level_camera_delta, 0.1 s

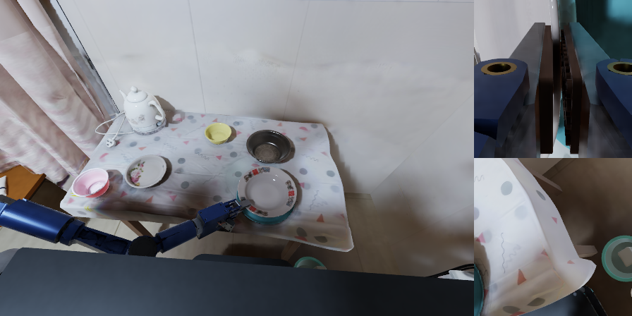R 521 276 195, -2 83 56, 74 39 -54, 75. L 25 623 303, 73 41 54, -33 91 -24, 3. Base. Head 4 51. Camera 671, 0 78 63, 100 0 0

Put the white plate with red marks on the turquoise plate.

R500500500 L500507500500500500497 B500500500 E500500
